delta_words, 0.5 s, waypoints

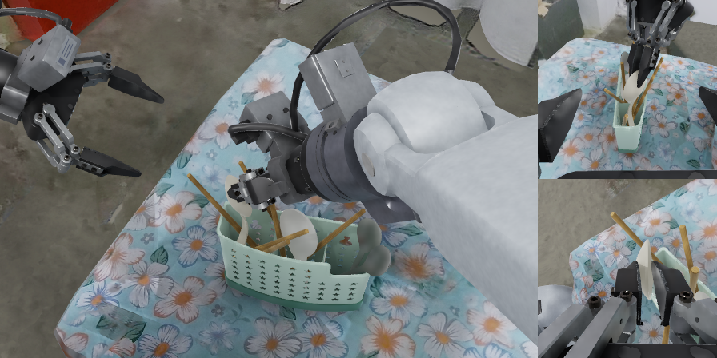R -34 624 405, -51 79 35, 78 24 58, 13. L -121 546 422, 89 42 -14, -16 0 -99, 95. Camera 868, 0 83 56, 100 0 0

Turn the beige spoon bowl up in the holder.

R right 3 down 46 tipaway 0 close 13 L right 0 tipaway 0 open 1
